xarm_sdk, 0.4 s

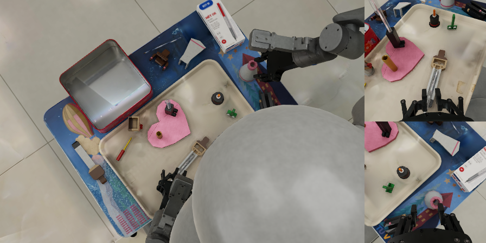R 248 -274 122, 33 41 -85, 76 -65 -1, 37. L 151 50 57, 48 -63 -61, -83 -56 -7, 15. Camera 107 74 1241, 13 -9 -99, -59 -81 0
right.set_servo_cartesian([247.8, -274.2, 122.0, -179.2, -31.9, 49.4])
right.set_gripper_position(445)
left.set_servo_cartesian([150.6, 50.1, 56.8, -173.6, -52.0, -61.0])
left.set_gripper_position(178)

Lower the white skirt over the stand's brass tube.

right.set_servo_cartesian([262.5, -283.4, 128.3, -180.2, -30.5, 49.1])
right.set_gripper_position(436)
left.set_servo_cartesian([152.5, 53.9, 54.7, -174.1, -54.1, -59.9])
left.set_gripper_position(169)
